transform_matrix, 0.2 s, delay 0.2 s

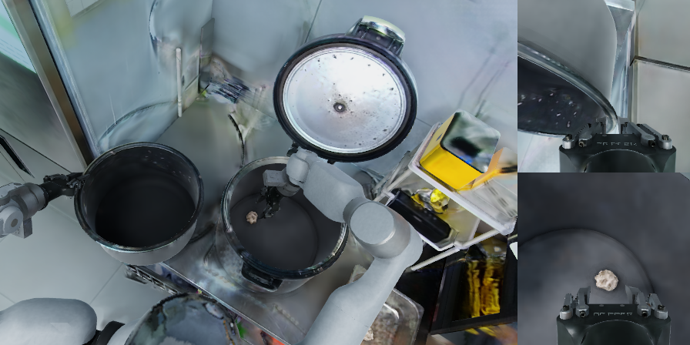R 520 -97 129, -8 24 -97, 94 34 0, 55. L 422 446 223, 78 -15 -61, 10 99 -12, 18. Camera -1 -4 1196, 53 -5 -85, 22 -96 19
right matrix: -0.333 0.939 -0.084 0.520 0.907 0.343 0.243 -0.097 0.257 0.005 -0.966 0.129; gripper: 0.055
left matrix: -0.622 0.099 0.777 0.422 -0.036 0.987 -0.154 0.446 -0.782 -0.124 -0.610 0.223; gripper: 0.018

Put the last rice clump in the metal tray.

right matrix: -0.331 0.940 -0.085 0.520 0.908 0.342 0.241 -0.096 0.255 0.003 -0.967 0.120; gripper: 0.056
left matrix: -0.631 0.095 0.770 0.421 -0.037 0.988 -0.152 0.447 -0.775 -0.125 -0.619 0.221; gripper: 0.000
